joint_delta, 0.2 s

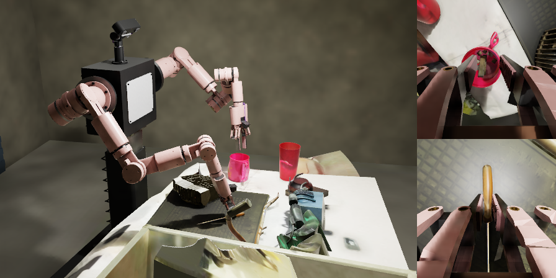R joints -54 87 80 -75 22 87 -14, 500 -151 19, 26 22 -94, 66 -75 0, 13. L joints -139 -89 133 -100 -39 116 -46, 433 196 166, 12 -7 -99, -47 -88 0, 33. Camera 940 -1614 885, -32 88 -34, 94 34 0

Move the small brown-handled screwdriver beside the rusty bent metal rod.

R529504506519499512500487 L500500500500500500500501
